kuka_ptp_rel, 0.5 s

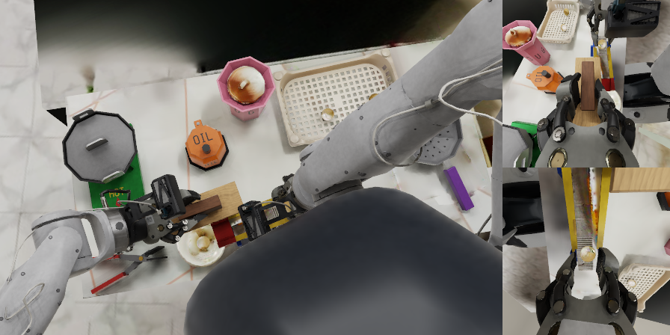R joints -146 72 117 -125 3 8 22, 255 -100 86, 2 21 -98, 99 -10 0, 38. L joints 34 -34 -13 -100 51 -45 0, 321 62 152, -8 -86 -50, -100 10 -1, 24. Camera 181 19 1011, 19 -9 -98, -44 -90 0

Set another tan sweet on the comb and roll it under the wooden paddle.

R: PTP_REL {A1 10.49, A2 -9.01, A3 -2.79, A4 -1.88, A5 -1.86, A6 -10.43, A7 2.55}
R: GRIP(43.2)
L: PTP_REL {A1 -3.70, A2 -0.26, A3 4.20, A4 -0.84, A5 -2.01, A6 2.14, A7 -0.41}
L: GRIP(0.1)
